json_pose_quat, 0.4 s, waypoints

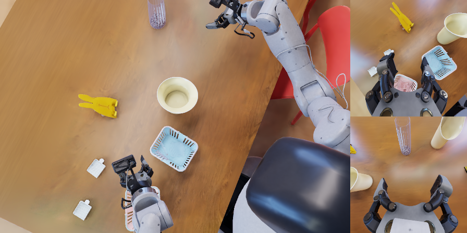R 539 -484 223, 78 13 -61, 17 -99 0, 121. L 443 137 233, 68 -35 -65, -49 -87 -4, 64. Camera 288 103 1368, 11 -16 -98, -81 -59 0
{"right": {"position": [0.539, -0.484, 0.223], "rotation": [0.036, -0.895, -0.075, -0.438], "gripper": 0.121}, "left": {"position": [0.443, 0.137, 0.233], "rotation": [0.091, 0.876, -0.237, 0.411], "gripper": 0.064}}

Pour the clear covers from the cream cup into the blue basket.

{"left": {"position": [0.443, 0.157, 0.237], "rotation": [0.091, 0.876, -0.236, 0.411], "gripper": 0.066}}
